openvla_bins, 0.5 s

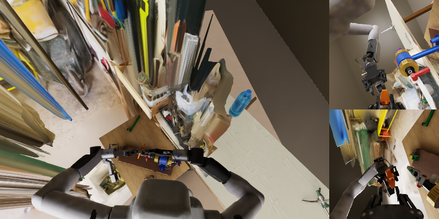R -83 224 1009, -93 2 35, 33 43 84, 28. L -133 228 1036, 99 -10 -11, 12 6 99, 24. Camera 1202, 1 -47 -88

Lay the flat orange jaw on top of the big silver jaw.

128 128 128 128 128 128 100 120 130 140 174 109 180 0
